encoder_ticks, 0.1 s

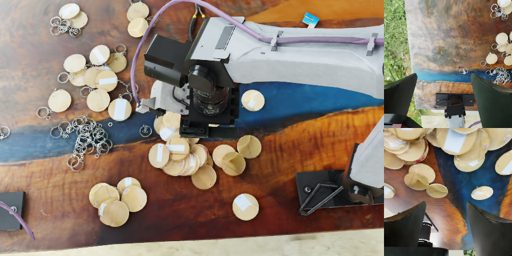R joints 64 101 75 -65 0 -18, 132 -138 75, -1 -3 -100, 99 -15 -1, 65. L joints 12 85 111 -86 5 9, 278 426 313, 51 2 -86, 1 -100 -2, 87. Camera -104 -51 715, 34 -3 -94, -7 -100 0
2773,3200,2898,1303,2049,1845,65,2181,3010,3316,1069,2103,2155,87

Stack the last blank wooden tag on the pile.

2664,3304,3049,1271,2054,1628,66,2181,3010,3316,1069,2103,2155,87
